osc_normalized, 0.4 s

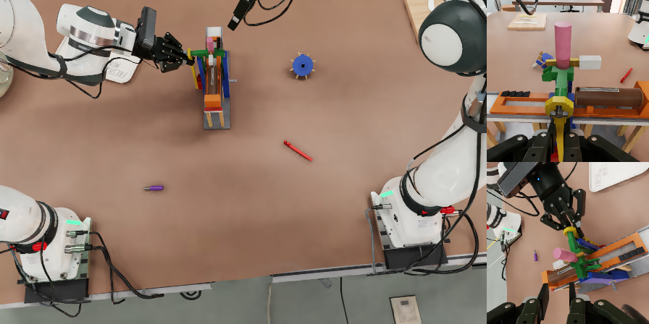R 461 -53 309, -37 59 -72, 75 -26 -60, 27. L 450 87 179, -8 -85 -52, -100 7 3, 12. Camera -210 -24 1088, 33 -2 -94, -9 -100 -1

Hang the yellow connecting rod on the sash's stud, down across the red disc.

[0.000, 0.000, 0.000, 0.000, 0.000, 0.000, 0.40, -0.002, 0.000, -0.001, -0.009, 0.002, -0.002, 0.42]
